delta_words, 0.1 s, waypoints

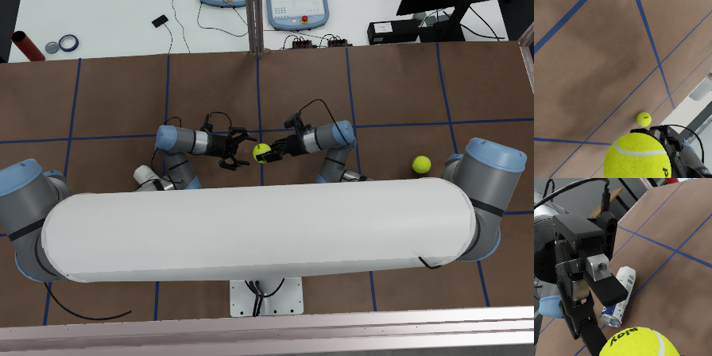R -40 1353 572, -88 47 -3, 31 62 72, 67. L -70 1331 570, 88 47 3, 31 -62 72, 87. Camera 1587, -1 94 33, 100 2 0

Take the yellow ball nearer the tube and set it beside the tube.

R tipaway 0 close 39 L right 39 down 22 away 2 tipaway 0 open 1
